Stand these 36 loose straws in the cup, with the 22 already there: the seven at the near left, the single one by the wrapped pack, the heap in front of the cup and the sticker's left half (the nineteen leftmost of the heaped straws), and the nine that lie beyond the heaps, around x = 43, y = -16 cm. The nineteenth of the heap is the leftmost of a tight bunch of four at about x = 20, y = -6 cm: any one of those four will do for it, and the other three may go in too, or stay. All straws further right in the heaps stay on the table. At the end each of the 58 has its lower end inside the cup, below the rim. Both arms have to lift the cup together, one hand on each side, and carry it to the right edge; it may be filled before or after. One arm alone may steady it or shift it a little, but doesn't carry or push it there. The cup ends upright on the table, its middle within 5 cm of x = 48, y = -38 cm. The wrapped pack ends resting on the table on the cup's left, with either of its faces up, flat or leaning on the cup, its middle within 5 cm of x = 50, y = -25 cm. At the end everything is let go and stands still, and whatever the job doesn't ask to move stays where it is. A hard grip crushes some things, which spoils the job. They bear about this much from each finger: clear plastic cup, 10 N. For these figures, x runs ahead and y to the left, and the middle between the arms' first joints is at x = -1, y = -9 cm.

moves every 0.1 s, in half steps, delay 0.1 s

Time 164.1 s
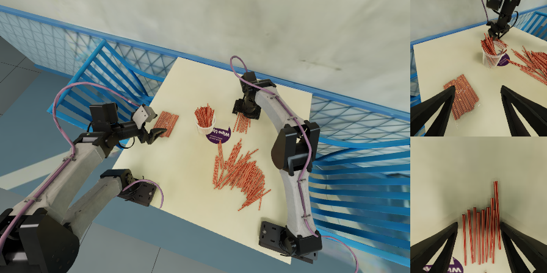C569 R545676344505599515596500472069 L453641317571551549558499418074

R503528484491500496494
R503528484491500496494
R504528482491500496494
R504528482491500496494
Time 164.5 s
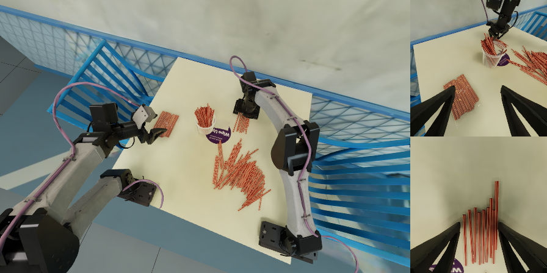C569 R545676344505599515596500472061 L453641317571551549558499418074

R506528483491500496494
R508528483491500496494
R508528483491500496494
R508528483491500496494
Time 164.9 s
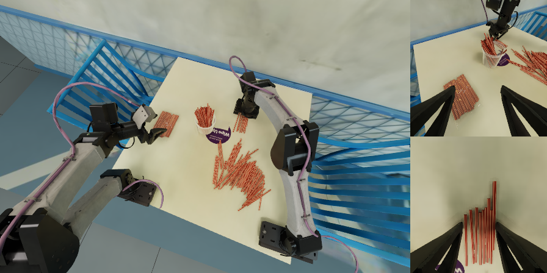C569 R544676345505599516596500472052 L453641317571551549558499418074

R508528481491500496494
R508528481491500496494
R508528481491500496494
R508528481491500496494
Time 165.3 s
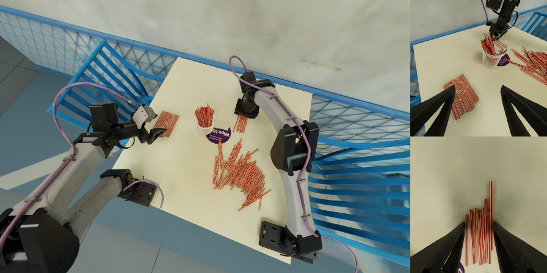C569 R544676345505599516596500472045 L453641317571551549558499418074

R508528481491500496494
R508528481490500498494
R508528481490500498494
R508526481490500498494
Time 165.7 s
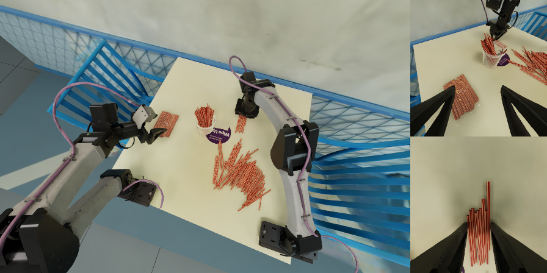C569 R544676345505599516596500472037 L453641317571551549558499418074

R508526481490500498494
R508526481490500498494
R508526481490500498494
R508526481490500498495
